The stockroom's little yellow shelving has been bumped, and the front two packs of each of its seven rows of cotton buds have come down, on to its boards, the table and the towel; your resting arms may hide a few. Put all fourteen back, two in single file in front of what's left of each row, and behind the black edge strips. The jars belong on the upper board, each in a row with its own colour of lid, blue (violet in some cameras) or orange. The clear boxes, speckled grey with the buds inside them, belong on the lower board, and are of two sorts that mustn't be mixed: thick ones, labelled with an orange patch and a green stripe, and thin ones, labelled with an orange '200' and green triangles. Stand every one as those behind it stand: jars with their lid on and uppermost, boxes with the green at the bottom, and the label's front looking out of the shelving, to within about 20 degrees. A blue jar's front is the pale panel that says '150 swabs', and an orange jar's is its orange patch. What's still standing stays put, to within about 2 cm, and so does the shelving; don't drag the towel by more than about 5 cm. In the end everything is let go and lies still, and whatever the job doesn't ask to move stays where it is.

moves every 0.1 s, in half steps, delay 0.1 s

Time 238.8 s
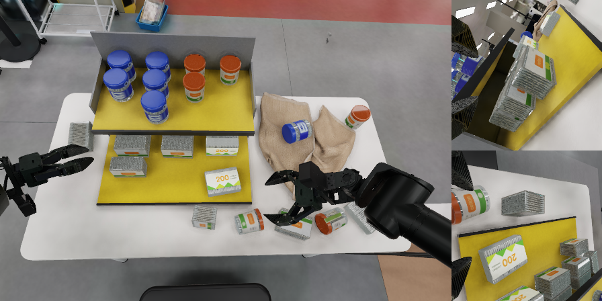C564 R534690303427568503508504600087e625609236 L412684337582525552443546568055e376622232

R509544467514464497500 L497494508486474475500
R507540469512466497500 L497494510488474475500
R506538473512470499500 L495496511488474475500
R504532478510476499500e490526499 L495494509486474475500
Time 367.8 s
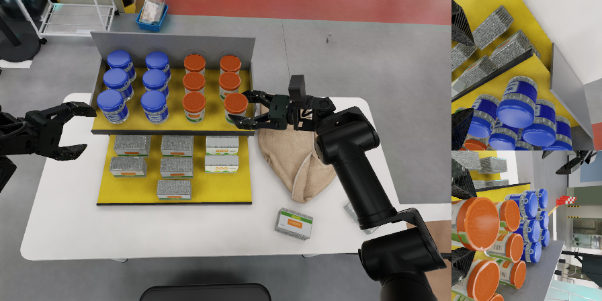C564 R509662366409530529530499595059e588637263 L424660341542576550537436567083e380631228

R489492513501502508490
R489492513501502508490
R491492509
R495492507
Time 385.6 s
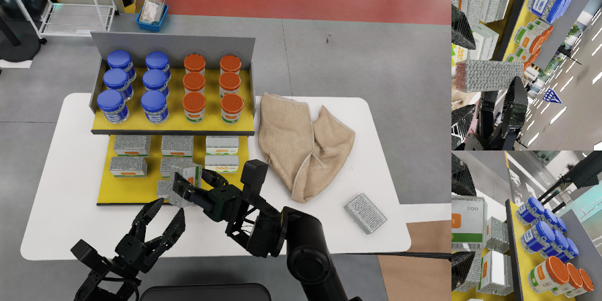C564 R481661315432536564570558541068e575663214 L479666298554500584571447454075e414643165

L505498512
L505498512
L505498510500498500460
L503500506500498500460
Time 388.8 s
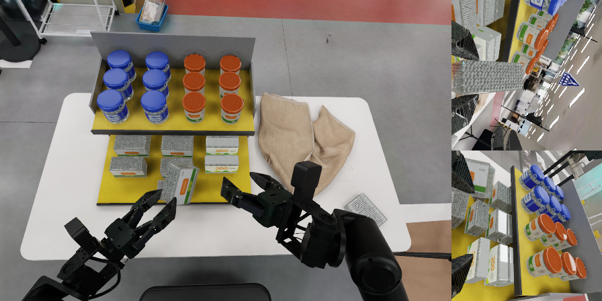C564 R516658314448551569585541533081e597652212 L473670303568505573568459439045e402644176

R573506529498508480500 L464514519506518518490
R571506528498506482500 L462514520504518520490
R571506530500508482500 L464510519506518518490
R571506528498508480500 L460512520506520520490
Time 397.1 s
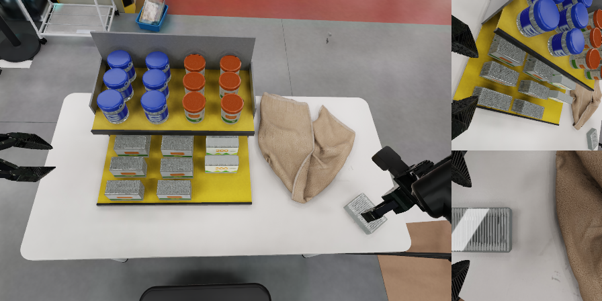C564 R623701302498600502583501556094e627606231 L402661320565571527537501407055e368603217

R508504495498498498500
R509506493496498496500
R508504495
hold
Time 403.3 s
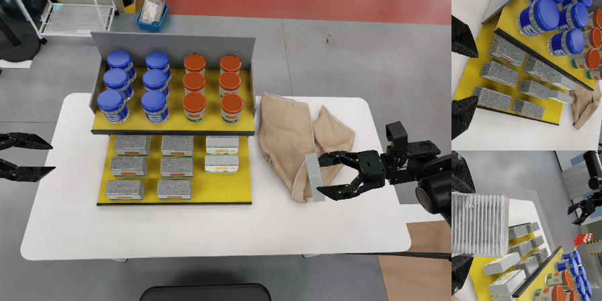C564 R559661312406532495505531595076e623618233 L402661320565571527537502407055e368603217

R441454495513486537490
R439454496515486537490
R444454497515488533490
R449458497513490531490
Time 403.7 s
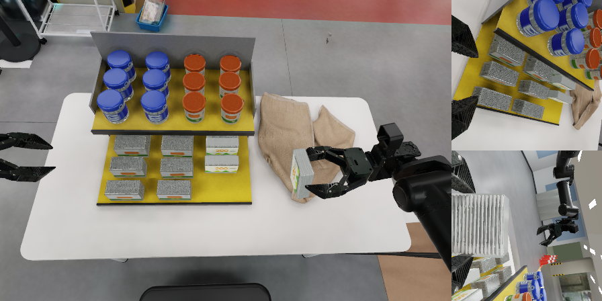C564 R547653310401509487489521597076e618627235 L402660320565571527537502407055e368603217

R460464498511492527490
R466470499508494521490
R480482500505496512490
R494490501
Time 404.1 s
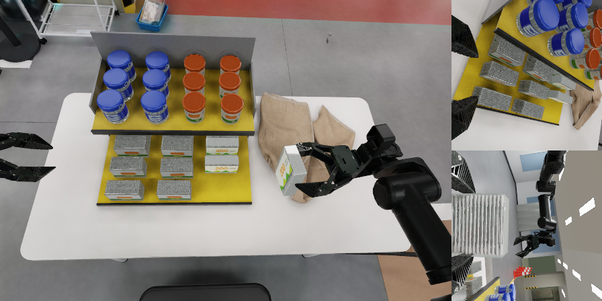C564 R540647310402496482482514597076e613632237 L402660320565571527537502407055e368603217

R500496502
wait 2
R494498499508498499490 L508496499504506500500
R486500497514496499490 L516494499508512501500
R478502496520494496490 L526492498512518501500
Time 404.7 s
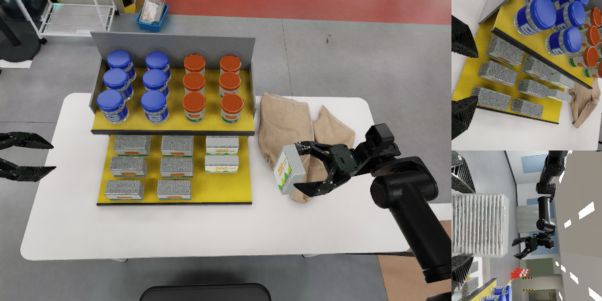C564 R540647310402497481481510598076e612633238 L403660320565571526534504406055e368603217

R471502495526494496490 L534490497514522501500
R465502491532492495490 L540488494516528503500
R461504492533490493490 L546484494520532502500
R459502494535490493490e492500519 L548482494522532502500
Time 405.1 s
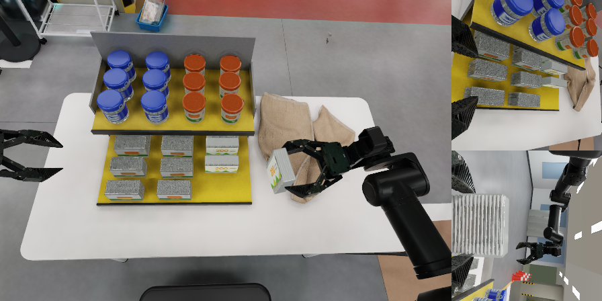C564 R534649308403506477476492597076e610635240 L410658319569569522517515403055e368605218

R457500494538490495490e492496521 L550484493522532502500
R459506492537488493490 L549484491522532502500
R459506492535488493490 L550482493522532502500
R459502492536488495490 L550482493522532502500
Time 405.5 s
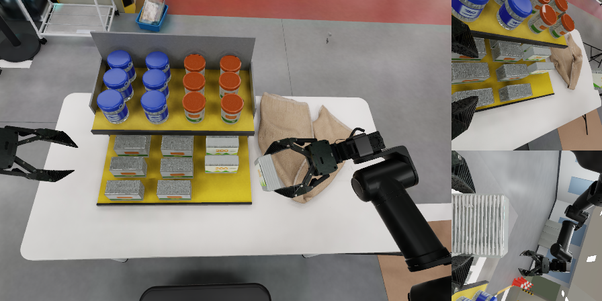C564 R526651307406520472467466588076e607636243 L421654317572567516491532406055e370612221

R459502494536488495490 L550482493524532502500
R459504494538490495490 L548484494524532502500
R459504494538490495490e492498517 L548484494522532502500
R461504494536488495490e490496519 L548486494522530502500
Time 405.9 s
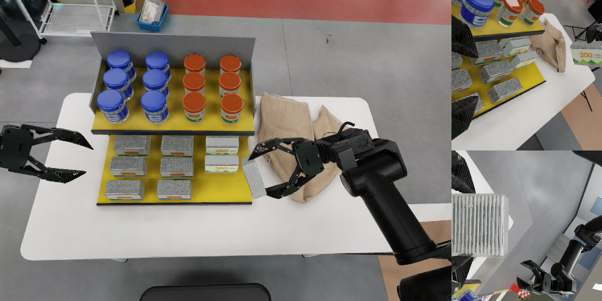C564 R519652306409530472460449576076e605637246 L429651315574567511472545415055e373617225

R463504495535486493490 L546486496524530502500
R461504496536488495490 L546488494524532502500
R461502496538488497490 L548488496524532502500
R463504495536486497490 L546488496524530502500
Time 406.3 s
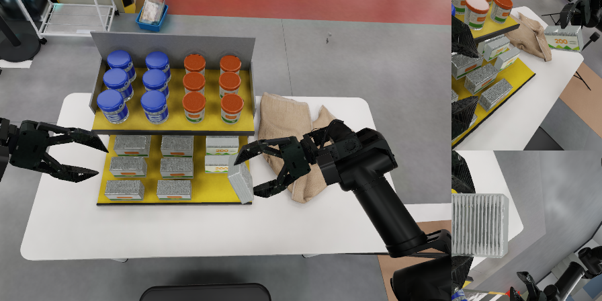C564 R511655305414544475450432554076e601637250 L440649313574567505451559435055e377623232

R464502497536486495490 L546488496524530502500e513502537
R462504500536488495490 L546490496524532502500e514494539
R462504498538486497490 L544492496522532504500
R464504497536486497490 L546494496522530502500
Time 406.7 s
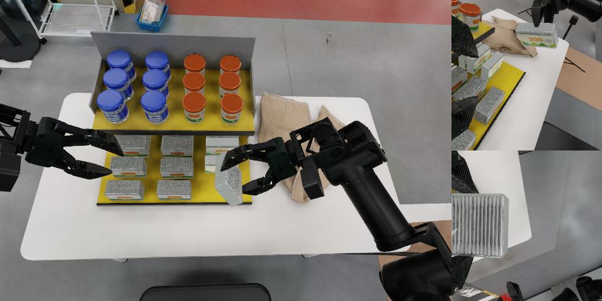C564 R504657305418554479442424530076e597639253 L449647311574567499438567459055e381625239

R464502501536486497490 L548492498524530502500
R464502501536486497490 L546494498524530502500e516488543
R464502501536486499490 L546492498524532502500e514478545
R466502501536484499490 L538496497523530506500
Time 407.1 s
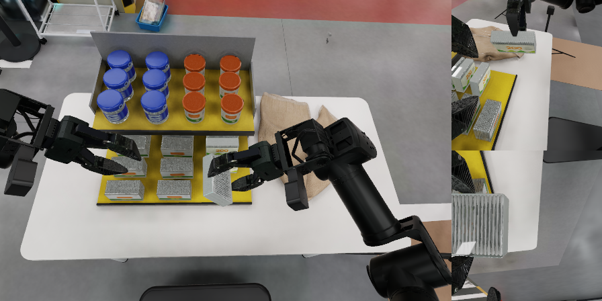C564 R499660305422561485438422507076e593640256 L457645310573568496432572482055e385626247

R466502503536484497490 L540496498522526504500
R464500505536484497490 L534494499518522502500
R464500503536484497490 L528496499514518501500e507476528
R464502503536484497490 L516498501508510499500e494470517
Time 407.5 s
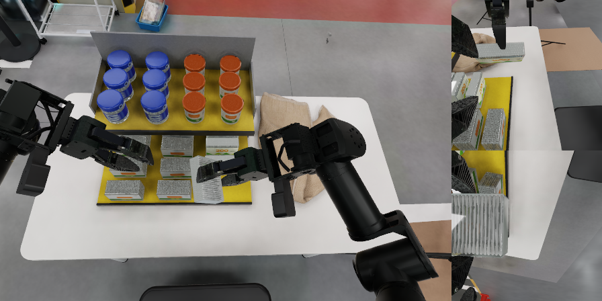C564 R492662306426568495435428477076e586643259 L466644309571570492431572507055e389624253

R464502503534484499490
R464500503534484499490 L496502502
R468500505530486497490
R476498500520490500490e493496509
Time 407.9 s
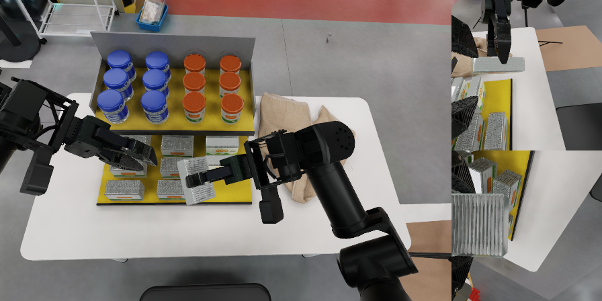C564 R487664307429570502436437456076e580644260 L466644310571570492430571509055e389622255

R482498502516492501490e505490508
R490502503518492496490 Le492486501
R486500499516490497490 Le492484501
R484496499512492499490
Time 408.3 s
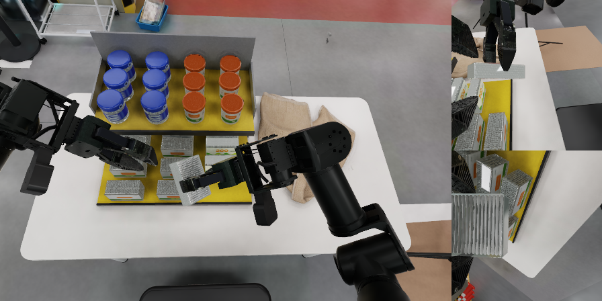C564 R483665308430571507439445443076e579644261 L466644310570571492430571509055e388620255

R484496503512494501490e513488507
R484498503514494501490e519486506
R494502503514494497490
R496500498506496497490
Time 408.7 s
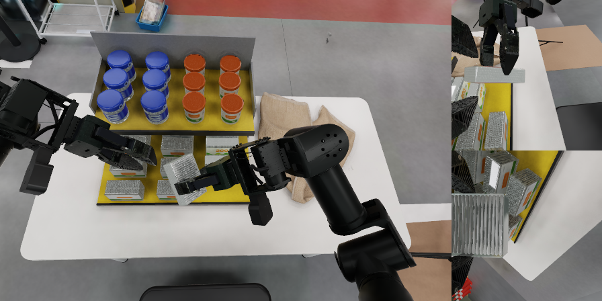C564 R481665309430571510441450437076e579643263 L466644310570571492430571509055e388620255

R496498496e508494503
R498496498
hold
hold
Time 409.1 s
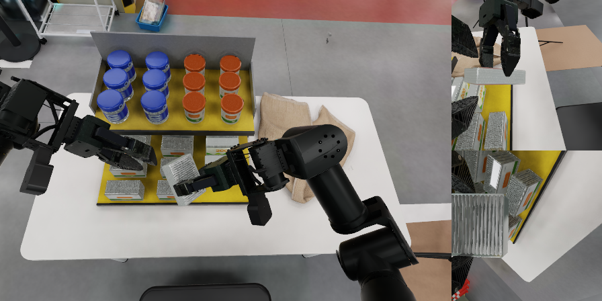C564 R480665309430571510441451435076e580642263 L466644310570571492430571509055e388620255

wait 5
L514512505500502502500
L531526507502504502500
L538530502
L532526499
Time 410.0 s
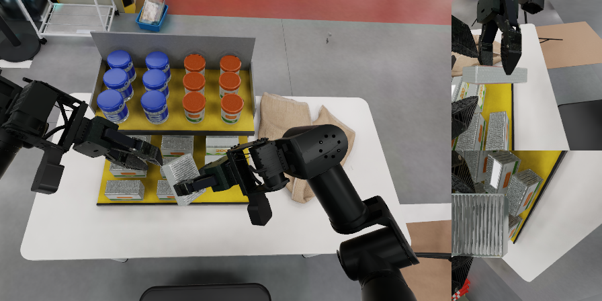C564 R480665308430571510441451435076e580641263 L469648311569572492429570511055e390621257

L524520500
L520516498
L518512496
L516510497
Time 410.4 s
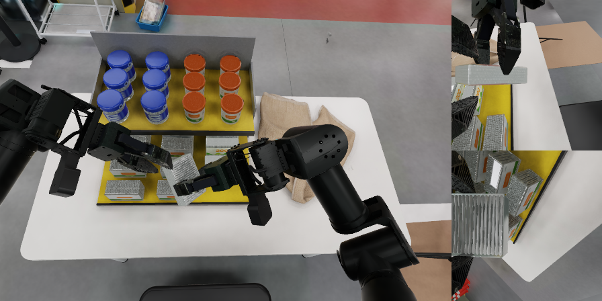C564 R480665308430571510441451435076e580641263 L474652311569572492429570510055e393625257

L514508497
L510504497
L510504497
L512508499
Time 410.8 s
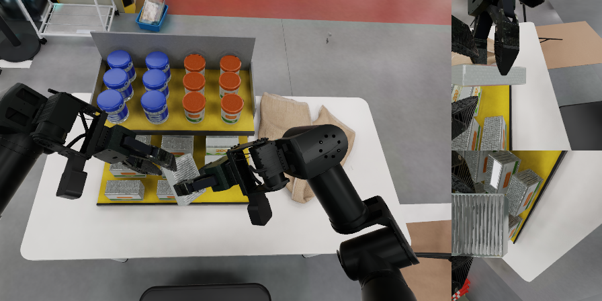C564 R480665308430571510441451435077e580641263 L475654310569572492429570511055e394626257

L510506497
L506502497500500498460
L504500500502500500460
L504500500502500500460
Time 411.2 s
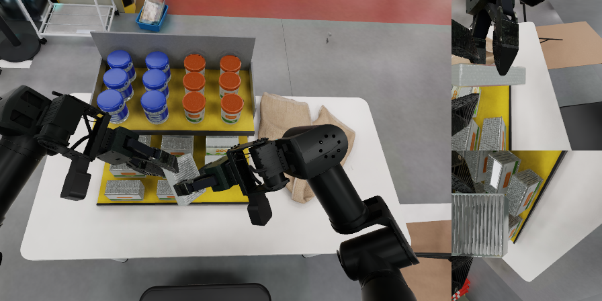C564 R480665308430571510441452435076e580641263 L477655310570571492430570511029e394627257

L502502500500500500472
L502502498498500500475
L502502498500500500475
L502502500500500500475
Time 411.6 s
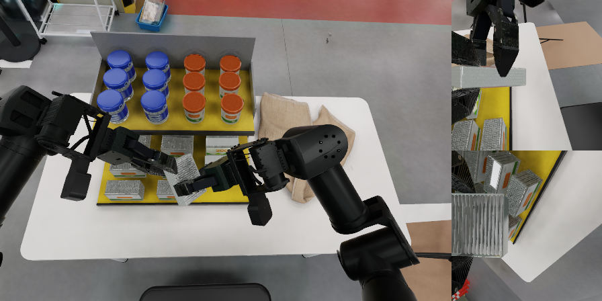C564 R480665308430571510441452435077e580641263 L477655310570571492430570511026e395628257

hold
hold
hold
R498498500500500502517
R498498500500500502517
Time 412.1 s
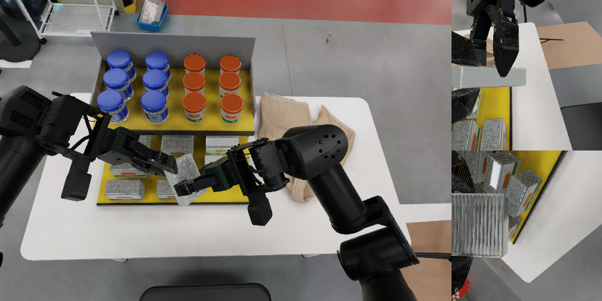C564 R480665308430571510441452435077e580641263 L477655310570571493430570511025e395628257

R498500500500500500515
R502506500500500498508
R504506500
R504506502
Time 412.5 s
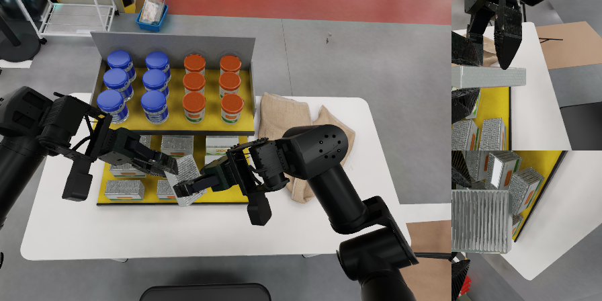C564 R480664308430570510442451435093e580642263 L477655310570571492430570511026e395628257

R504506502
R502504500
R516490497
R528476495
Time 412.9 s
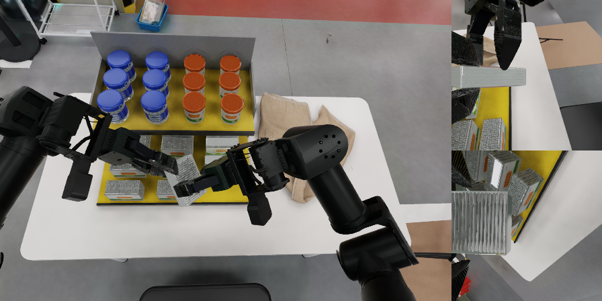C564 R481664308430571509442451435093e582640263 L477655310570571492430570511026e395628257

R546462498
R556454497e572452499
R538472502e558458501
R548490502 L502502502496496500490
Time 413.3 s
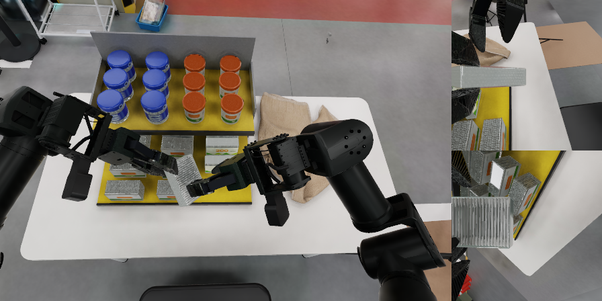C564 R489657307430570510441451436093e591636262 L477655310570571492430570511026e395628257

R560496492502500500500 L504506504492492501490
R568492496 L506508501492492501490
R568500494e559476464 L508512499490490501490
R572508491e561474460 L512512501486488501490
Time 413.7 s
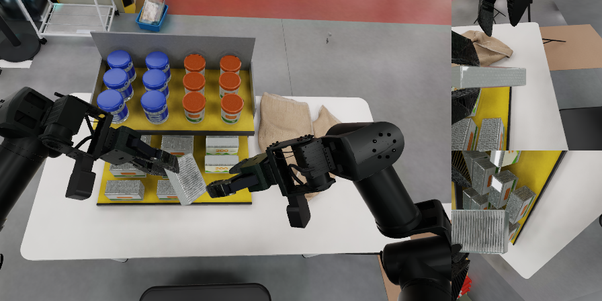C564 R501656305429570510442450435093e600632258 L478656311570571493429570502026e394629256

R576512495 L512514503486486501490
R574514493 L516518503482484502490
R572514491 L518522504478480504490
R556510495e545472462 L516518501482484502490
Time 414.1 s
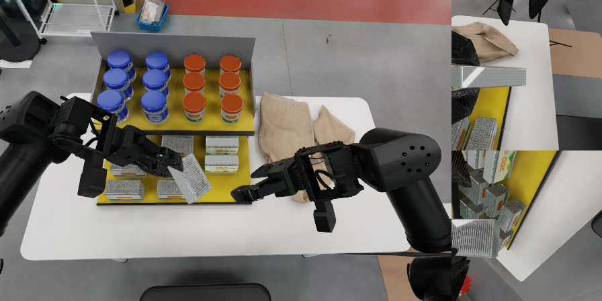C564 R514658304430570510442451435093e608629251 L480658313570571493429569487026e394630255

R548508496e549462463 L518522498480482502490
R558514493 L522526504474474502490
R536510495 L526530504472472503490
R512502497e521472490 L526530502472474503490
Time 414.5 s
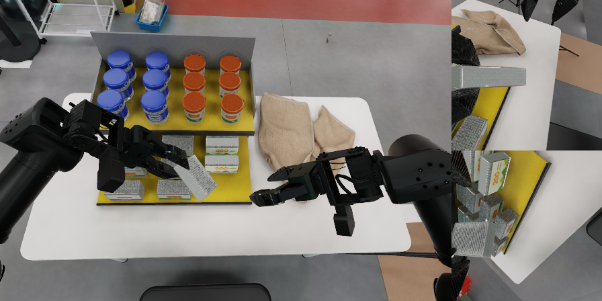C564 R524661303430570511441451436093e615624244 L484663315570571493433562460026e395632253

Re522464496 L526532502472474503490
R506502499 L528530501472472501490
L528530501472472501490
Re512476501 L528530499472474501490
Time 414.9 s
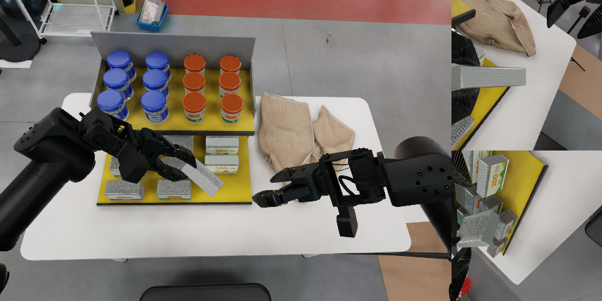C564 R525661303430570511441451435093e618620243 L488669317570571494443551435026e396635251

Re516468499 L528532501474472500490
R504502500 L526532502474472500490
L526534500474472500490
L528534501474472500490
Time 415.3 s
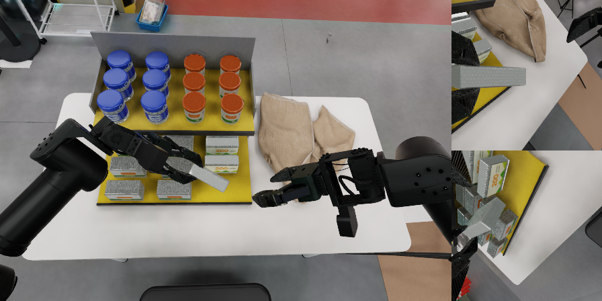C564 R525661303430570511441451435093e619618243 L492676319571570496459536416026e398639250

L528534499474472500490
Re512474499 L528534501474472500490
Re512474499 L526534502474472500490
R504502500 L526532504476474500490
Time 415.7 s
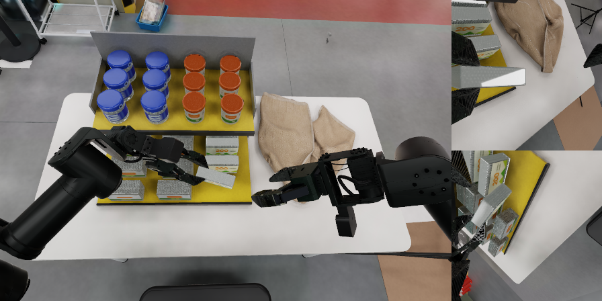C564 R524660303430570511442451435093e620616243 L496682320571570498476521405026e402642250

L520522500486482501490
L516518501488486501490
L514518501488486501490
L514518503490488499490
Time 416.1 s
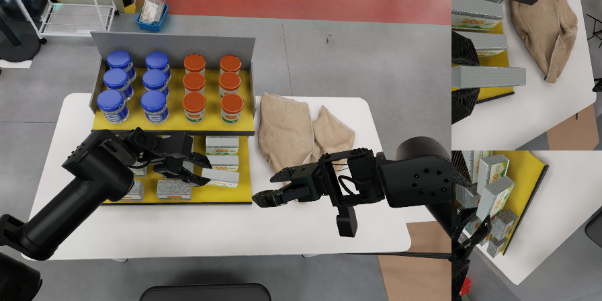C564 R524661303430570511441451435093e621615243 L499686322571571500491509401026e406644251

L512516501492490499490
Re506484499 L510514501492490501490
Re506484499 L510512503492490501490
L510512503492490501490
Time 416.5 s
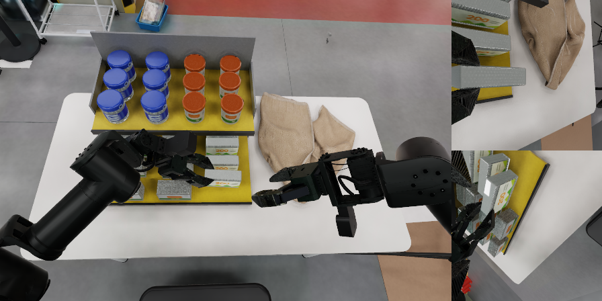C564 R524660303430570511441451435093e621614242 L501689322571571501498503400026e409646251

L508510501494492501490
L506504499
hold
hold
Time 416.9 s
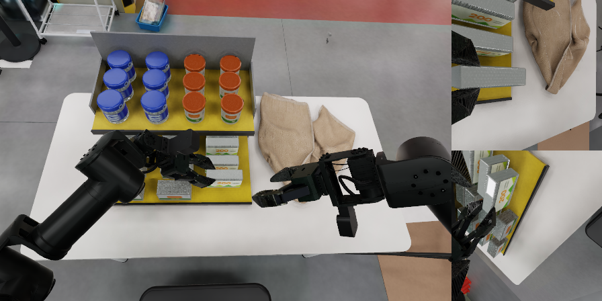C564 R524661303430570511441451435093e621613242 L502691322570571502502500400026e410647251

hold
hold
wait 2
L498512496500500498490
L495522492502498498490
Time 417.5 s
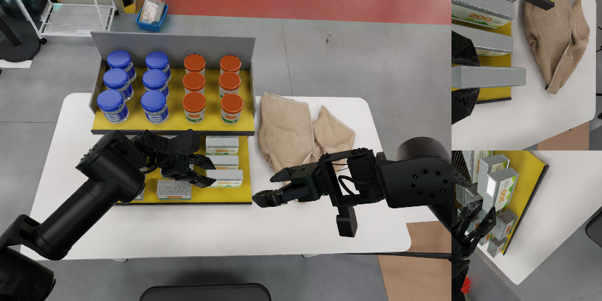C564 R524661303430570511441451435093e622613242 L502691322571571502502501400026e410647251

L491526491
L493522493
L496516500
L496518500
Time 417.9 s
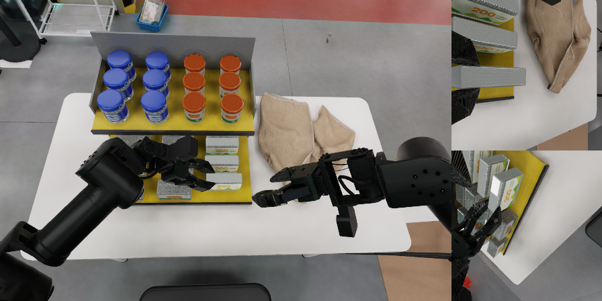C564 R524661303430570511441451435093e622613242 L502694321571570503503501400026e410648248

L498518500
L500518498
L500518498
L500514498500500500516
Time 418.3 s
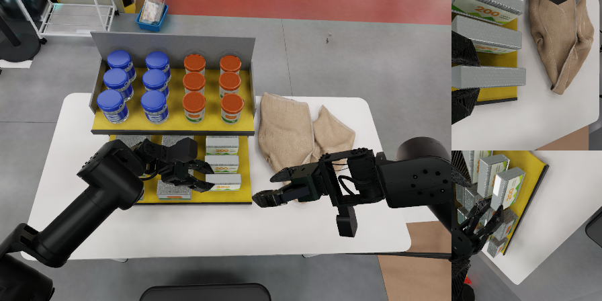C564 R524661303430570511441451435093e622613242 L501697321571570503503501400026e410649248

L500510498500500500516
L498506498500500500514
L498504500498500500506
hold
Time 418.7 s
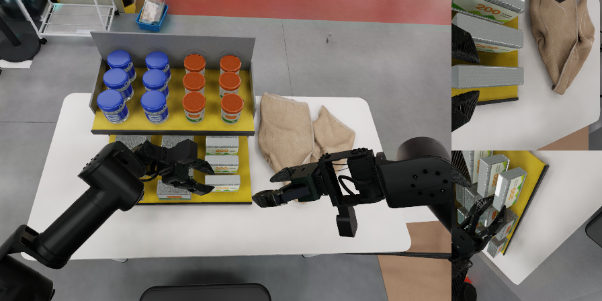C564 R524661303430570511441451435093e622613242 L501699321571570503503501400040e410649247

hold
hold
hold
L484486499
L470472499
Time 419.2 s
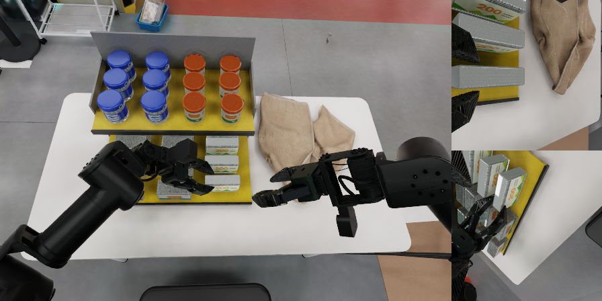C564 R524661303430570511441451435093e622613242 L501698321571570502503500400041e409649247

L450456501502498500500
L442450497502496500500
L433456496502488500500
L433464492500484498500
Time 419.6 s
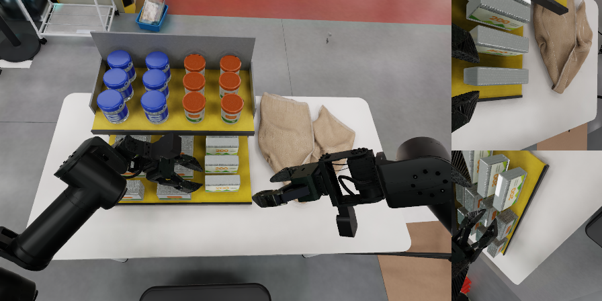C564 R524661303430570511441451435093e622613242 L489689320571570505507500400041e401645244

L433470490500484498500
L433472490500482500500
L433474488500480500500
L431476488500478500500
